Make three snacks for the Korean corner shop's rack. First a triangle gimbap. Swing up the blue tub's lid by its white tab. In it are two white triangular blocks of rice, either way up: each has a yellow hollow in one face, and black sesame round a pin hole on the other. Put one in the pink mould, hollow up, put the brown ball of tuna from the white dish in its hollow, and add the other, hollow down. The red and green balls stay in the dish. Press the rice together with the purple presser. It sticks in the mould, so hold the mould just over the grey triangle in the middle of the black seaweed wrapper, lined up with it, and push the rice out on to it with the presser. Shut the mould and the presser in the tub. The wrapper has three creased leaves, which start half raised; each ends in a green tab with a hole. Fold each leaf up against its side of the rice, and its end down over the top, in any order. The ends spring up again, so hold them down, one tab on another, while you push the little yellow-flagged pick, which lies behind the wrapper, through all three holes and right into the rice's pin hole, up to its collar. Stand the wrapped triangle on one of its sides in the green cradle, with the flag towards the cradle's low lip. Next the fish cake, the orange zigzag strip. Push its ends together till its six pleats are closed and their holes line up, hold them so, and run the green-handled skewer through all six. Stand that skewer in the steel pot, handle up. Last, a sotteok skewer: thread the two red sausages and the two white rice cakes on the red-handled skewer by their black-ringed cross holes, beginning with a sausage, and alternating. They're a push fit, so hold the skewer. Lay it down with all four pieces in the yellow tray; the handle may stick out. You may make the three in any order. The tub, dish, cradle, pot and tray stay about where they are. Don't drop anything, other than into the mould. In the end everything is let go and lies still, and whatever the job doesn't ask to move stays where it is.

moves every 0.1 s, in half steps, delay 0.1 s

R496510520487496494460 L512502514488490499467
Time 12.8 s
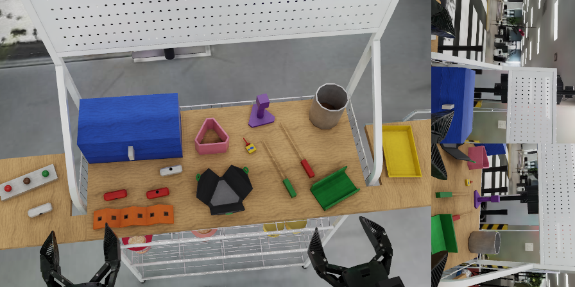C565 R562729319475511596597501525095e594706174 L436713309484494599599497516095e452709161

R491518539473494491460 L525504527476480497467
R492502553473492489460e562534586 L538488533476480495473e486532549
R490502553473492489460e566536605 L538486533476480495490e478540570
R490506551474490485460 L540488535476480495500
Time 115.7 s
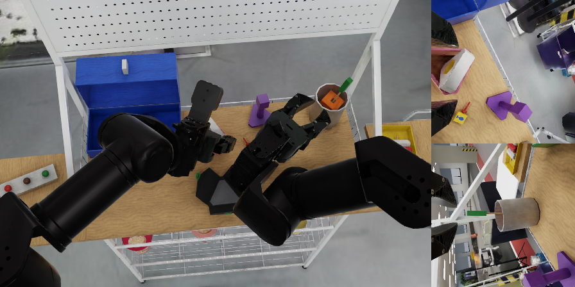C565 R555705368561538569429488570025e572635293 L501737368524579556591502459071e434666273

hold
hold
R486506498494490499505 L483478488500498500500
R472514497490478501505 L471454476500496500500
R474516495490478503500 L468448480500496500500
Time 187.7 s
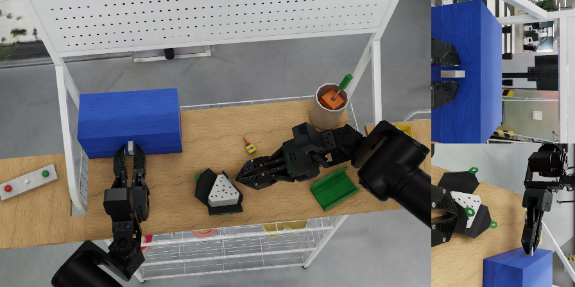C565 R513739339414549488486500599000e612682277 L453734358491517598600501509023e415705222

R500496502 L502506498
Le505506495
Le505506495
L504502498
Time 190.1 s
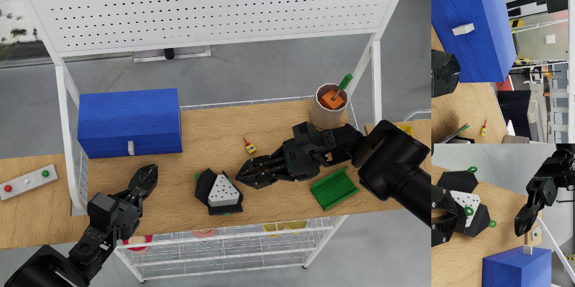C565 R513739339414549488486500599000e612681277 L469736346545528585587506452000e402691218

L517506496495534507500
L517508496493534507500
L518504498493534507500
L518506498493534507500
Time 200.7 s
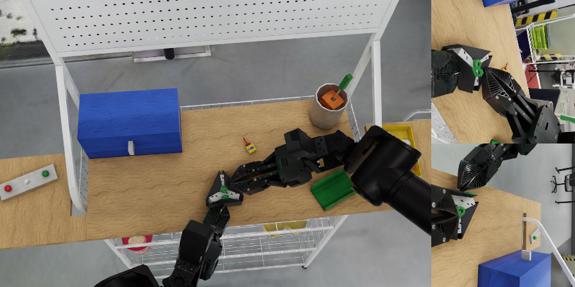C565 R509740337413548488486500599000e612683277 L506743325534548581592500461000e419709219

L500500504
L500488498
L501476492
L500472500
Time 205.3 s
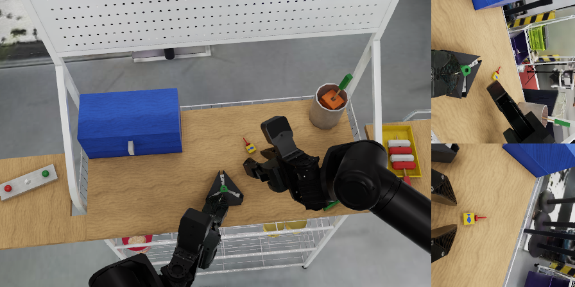C565 R525745357469577555587500549030e610687275 L506740330534547581592500461000e420708222

R503490508 L500506498
R503490508 L500506498
R503492506 L500506498
R502494504 L500504498
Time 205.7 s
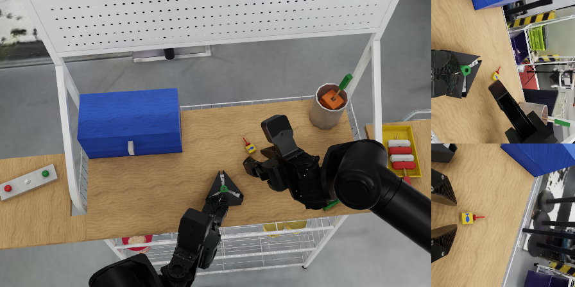C565 R525745357469577556588500548030e609687275 L506740330534547581592500461000e420709222

R502498502 L500506498
L500506498
L500506498
L500506498
L500506498
R497510510500494502500 L500506498
R494520519500490502500 L500506498
R498524520500492500500 L500506498
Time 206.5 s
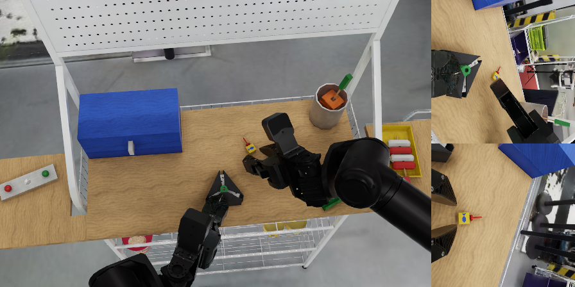C565 R524745359467576556587501550030e609687275 L506740330534547581592500461000e420709222

R492520513500494500500 L500504498
R493514507 L500504498
R493512505 L500506498
R493512505 L500506498
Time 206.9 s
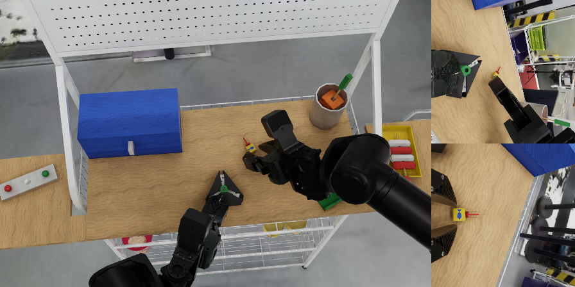C565 R524748362465576555585501553030e608686276 L506740330534547581592500461000e420709222

R491514505 L500506498
R491514507498498500500 L500506498
R491512505 L500506498
R496506502500498500476 L500506498
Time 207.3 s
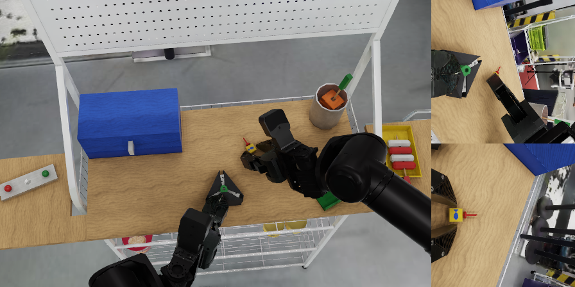C565 R523751363465576554585501553030e606687277 L506740330534547581592500461000e420709222

R496502498500498500476 L500504498
R498502498500500500482 L500506498
R498502498500500500488 L500506498
R498502498500500500488 L500506498
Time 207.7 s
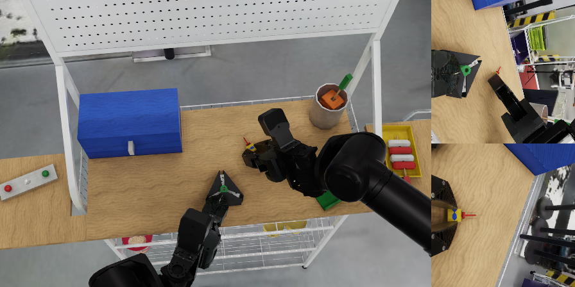C565 R523751364465576554584501553019e606687277 L506740330534547581592500461000e420709222

R498502496500500500488 L500506498
L500506498
L500506498
L500506498
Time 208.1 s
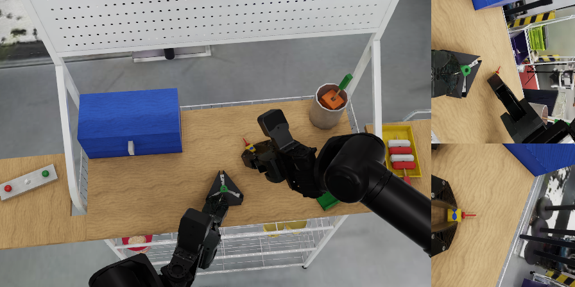C565 R522751364465576554584501554019e606686277 L506740330534547581592500461000e420709222

L500506498
R498462498494504501490 L500506498
R495424495488508503490 L500506498
R485422504485516506490 L500506498
R482452502479522508490 L500506498
R484478496473524509490 L500506498
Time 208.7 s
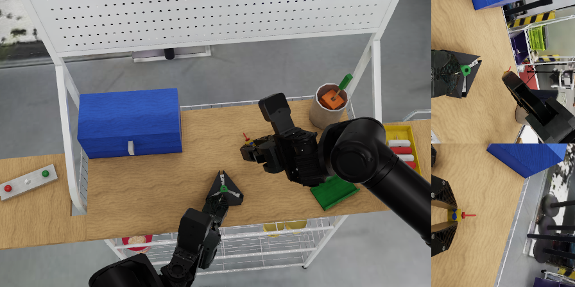C565 R521741361467581548589509545019e603684280 L506740330534547581592500461000e420709222

R486478500473524509490 L500506498
R488482501473524507490 L500506498
R484482498473524507490 L500506498
R484480498473524509490 L500506498
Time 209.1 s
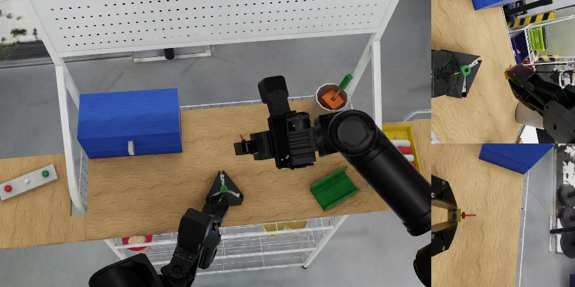C565 R518737359470589536594521527019e594682284 L506740330534547581592500461000e420709222

R486482498473526509490 L500504498
R488482497473526509490 L500506498
R485484494473524509490 L500506498
R487484494475526509490 L500506498
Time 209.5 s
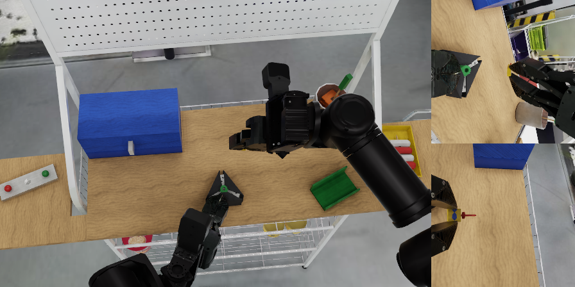C565 R515734357470593522595530504019e588681286 L506740330534547581592500461000e420709222

R485484492477526509490 L500506498
R487486490476526511490e504492502 L500506498
R485488488474526513490e510490503 L500506498
R495488491477528509490 L500506498
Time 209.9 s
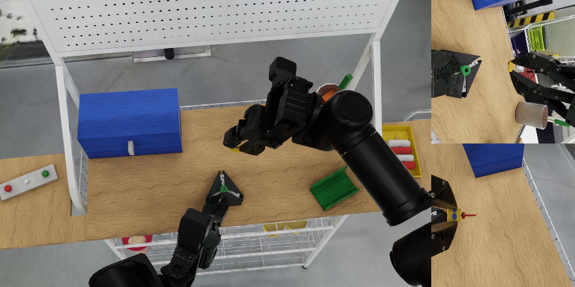C565 R512732355465593510591536480019e586681286 L506740330534547581592500461000e420709222

R491488487479528510490 L500506498
R488488484480526512490 L500504498
R490488485480528514490e527504493 L500506498
R492490485480530514490e537502492 L500506498
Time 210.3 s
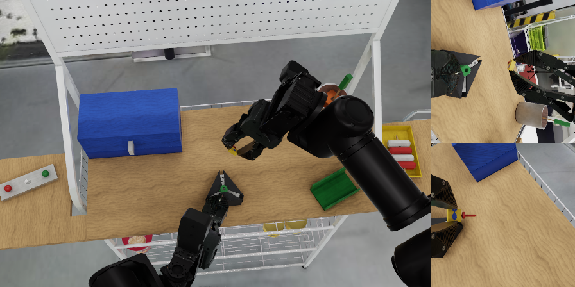C565 R510729352459591503581538455019e588683285 L506740330534547581592500461000e420709222

R498494486483528510490 L500506498
R488492478482528514490 L500506498
R492492481482530514490 L500506498
R494492481484530514490e529520479 L500506498
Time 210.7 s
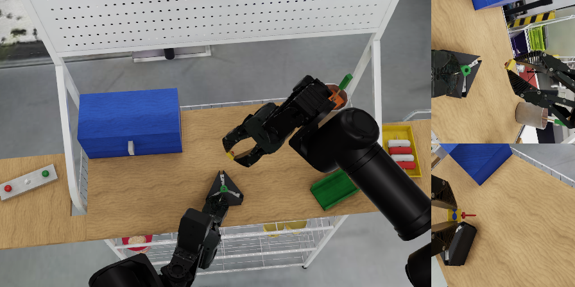C565 R509728349451587500565537434019e593686282 L506740330534547581592500461000e420709222

R494492481486530514490e529520479 L500506498
R498494482486530512490 L500506498
R492492479484528516490 L500506498
R494490483484530516490 L500506498
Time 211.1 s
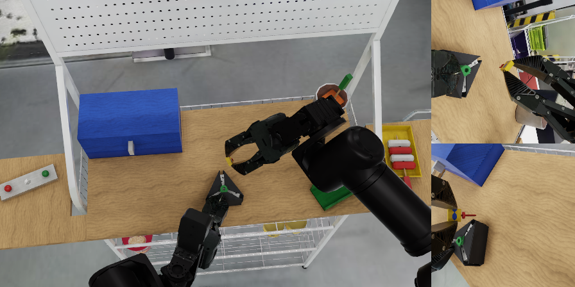C565 R508727345443582502545533417019e598691277 L506740330534547581592500461000e420709222

R496492483484532514490 L500506498
R494492481486530514490 L500506498
R492492483486530514490 L500506498
R492490483484530514490 L500506498
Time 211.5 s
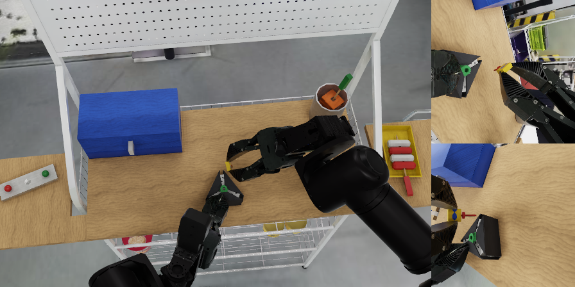C565 R508727342436576507521526406019e599697272 L506740330534547581592500461000e420709222

R490488481484530516490 L500506498
R492490481484530516490e476542465 L500506498
R492490481484530516490e470542464 L500506498
R490490479484530516490 L500506498
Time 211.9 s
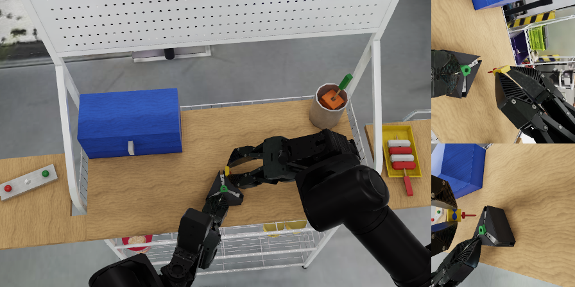C565 R507726338431571513497515401019e596704266 L506740330534547581592500461000e420709222

R496490483486530514490 L500506498
R495492489493518509490 L500506498
R497498496495512505490 L500506498
R498506498495512505490 L500506498
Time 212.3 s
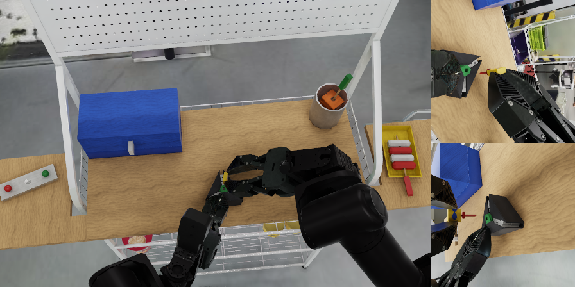C565 R506725335428567519479505402019e592709260 L506740330534547581592500461000e420709222

R497510494495510505490 L500506498
R499510494495510505490 L500506498
R498506496495510505490 L500506498
R498502500498506502490 L500506498
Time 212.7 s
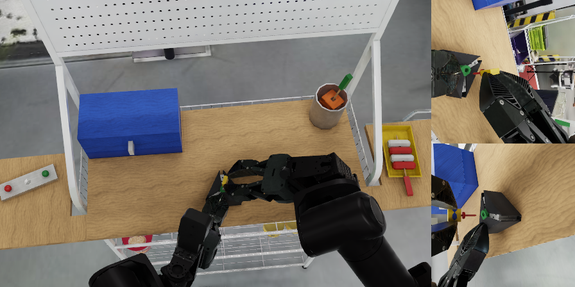C565 R506727333427565522472501404019e591712257 L506740330534547581592500461000e420709222

L500506498
R498496502 L500506498
R498496502 L500506498
R498496504 L500506498
L500506498
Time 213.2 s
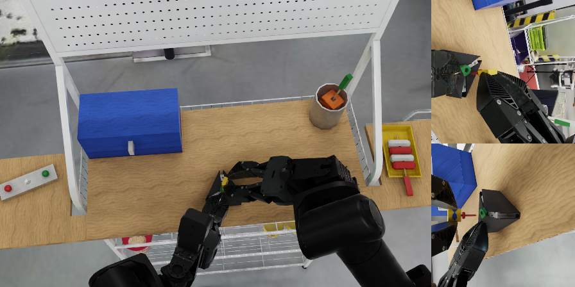C565 R506727333427565522470500404019e590712256 L506740330534547581592500461000e420709222

L500506498
L500506498
L500506498
R500506502502502500490 L500506498
R497510506 L500504498
R498514504502502502490 L500504498
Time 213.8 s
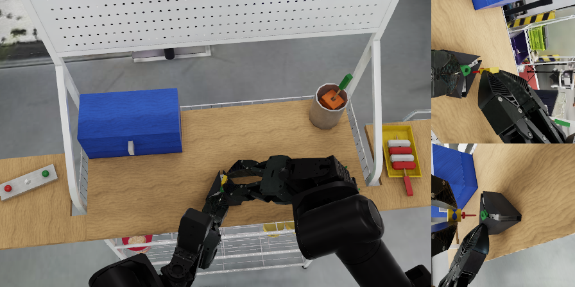C565 R506728334428565524470501405019e589713256 L506740330534547581592500461000e420709222

R500508502 L500506498
R500506498 L500506498
L500506498
L500506498
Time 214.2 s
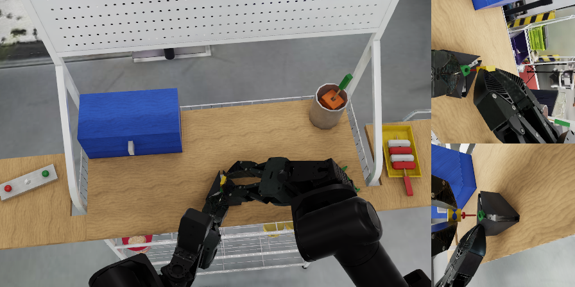C565 R505729335427564525469502405019e589714255 L506740330534547581592500461000e420709222

L500504498
L500506498
L500506498
L500506498
L500506498
R500504500500502498490 L500506498
R500508500 L500506498
R497510496 L500506498
R498512498 L500506498
R498514498 L500506498
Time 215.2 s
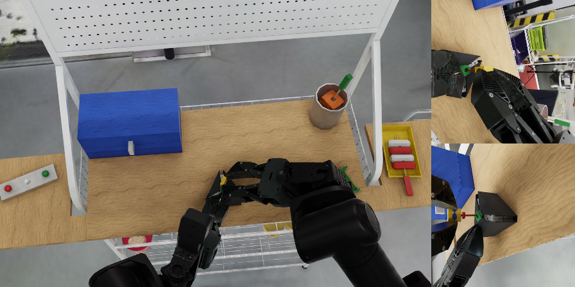C565 R505730335428564526468502405019e589714254 L506740330534547581592500461000e420709222

R500512498 L500506498
R500508498 L500504498
R500510500 L500506498
R500512500 L500506498
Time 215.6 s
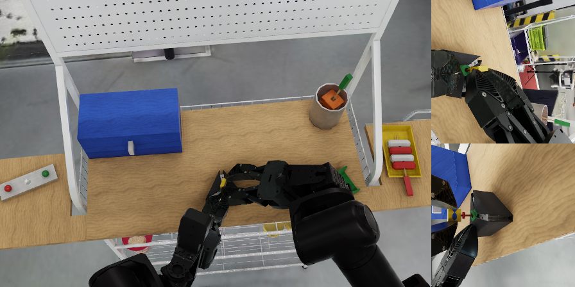C565 R505733334428564526468502405019e589715253 L506740330534547581592500461000e420709222

R500514498 L500506498
R500516500 L500506498
R500514500 L500506498
R502514498 L500506498
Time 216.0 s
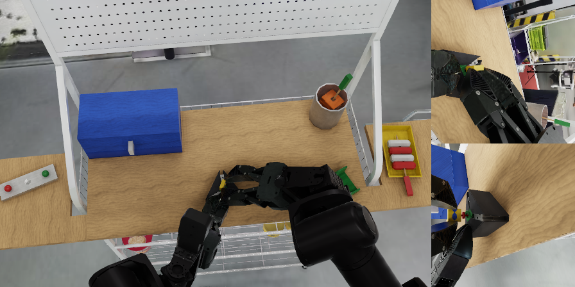C565 R505735335428564526468502405019e589715252 L506740330534547581592500461000e420709222

R502514498 L500506498
R502514498 L500504498
R500500500500500500490 L500506496
L500506496
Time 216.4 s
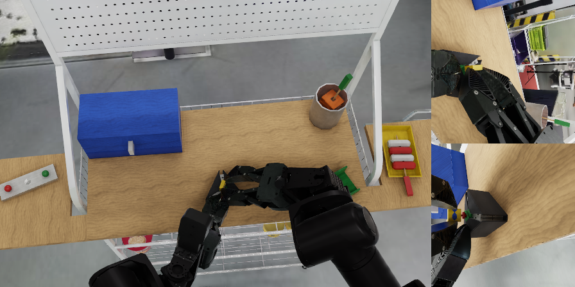C565 R505735335427564526469503405019e589716251 L506740330534547581592500461000e420709222

L500504498
L500504498
R502508500 L500504498
R502514498 L500504498
R502514498498500498490 L500504498
R502514498 L500504498
